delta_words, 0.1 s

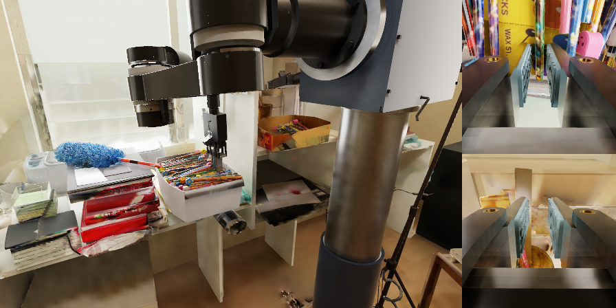R 185 108 1292, -37 22 90, 92 -1 38, 17. L -52 368 919, 4 100 3, -59 0 81, 13. Camera 517, 0 33 95, 100 0 0

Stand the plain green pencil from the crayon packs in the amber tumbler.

R tipaway 0 close 1 L down 1 tipright 1 close 7
